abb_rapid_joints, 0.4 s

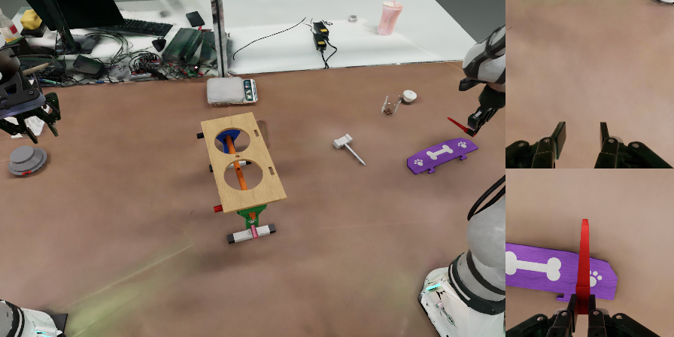R joints -4 21 -27 -122 10 137 -62, 484 -805 84, -7 -1 -100, 45 -89 -2, 15. L joints -11 -29 -2 -143 -1 115 144, 386 442 305, 0 0 -100, -41 91 0, 42. Camera -202 3 857, 62 -6 -79, -10 -99 0
T_ROB_R: MoveAbsJ [-3.7,21.3,-26.9,-121.8,9.8,136.6,-62.2], vmax, fine, tool0;
T_ROB_R: g_MoveTo 15.1;
T_ROB_L: MoveAbsJ [-11.0,-28.6,-1.7,-142.7,-1.1,115.2,144.0], vmax, fine, tool0;
T_ROB_L: g_MoveTo 42.1;

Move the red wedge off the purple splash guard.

T_ROB_R: MoveAbsJ [-4.3,24.7,-23.0,-116.0,7.1,136.3,-78.4], vmax, fine, tool0;
T_ROB_R: g_MoveTo 0.2;
T_ROB_L: g_MoveTo 41.7;
